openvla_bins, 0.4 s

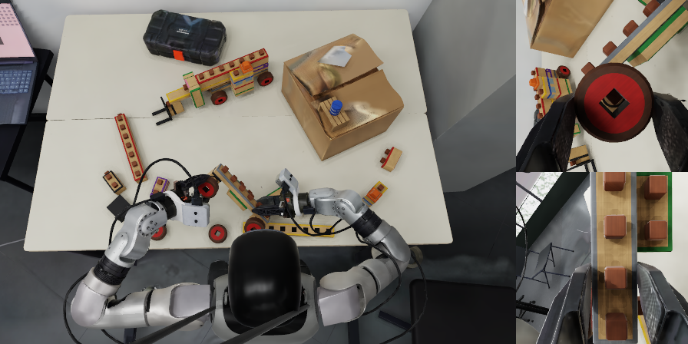R -1 87 926, -96 10 26, 19 -46 87, 31. L -121 37 853, 64 -32 70, -5 89 45, 51. Camera 1034, -1 -32 -95

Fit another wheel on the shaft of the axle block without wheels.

128 128 128 128 128 128 0 130 128 129 130 127 130 34
